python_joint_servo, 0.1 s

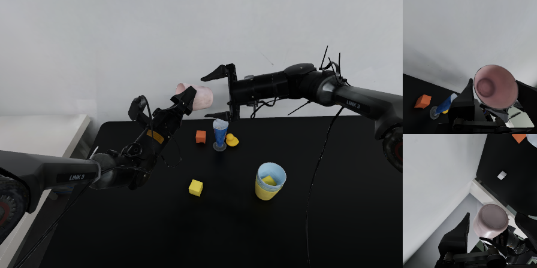R joints 18 120 -96 79 54 33, 458 24 275, 23 91 -35, -74 -7 -66, 90. L joints -24 103 -43 2 -61 -57, 436 86 291, 88 -46 9, -33 -47 81, 74. Camera 20 33 629, 66 2 -75, -1 -100 -4
right.servo_j([0.322, 2.103, -1.671, 1.377, 0.936, 0.574])
right.gripper.move(0.090)
left.servo_j([-0.415, 1.804, -0.743, 0.036, -1.070, -1.003])
left.gripper.move(0.074)

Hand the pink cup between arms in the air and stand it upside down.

right.servo_j([0.338, 2.115, -1.688, 1.383, 0.921, 0.582])
left.gripper.move(0.067)
